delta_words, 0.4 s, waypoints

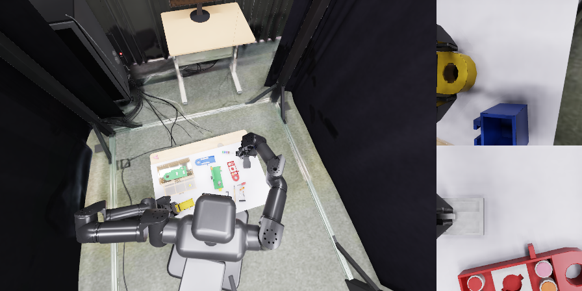R 203 1252 426, 0 100 1, -100 0 -7, 5. L -260 1250 53, 24 97 10, -40 0 92, 51. Camera 1294, 2 92 38, 100 -2 0

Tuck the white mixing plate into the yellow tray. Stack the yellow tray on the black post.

R right 1 tipaway 0 close 5 L left 1 down 1 tipaway 0 close 41
